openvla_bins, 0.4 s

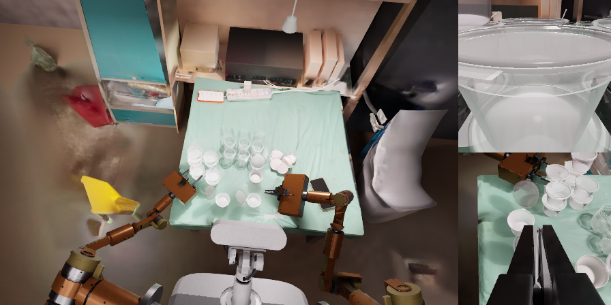R 158 160 1222, -81 -1 59, 25 -91 32, 0. L -161 100 1480, 67 -65 36, 74 61 -28, 57. Camera 1441, 2 -43 -90

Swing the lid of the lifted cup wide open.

128 128 128 128 128 128 0 127 127 124 128 128 128 154
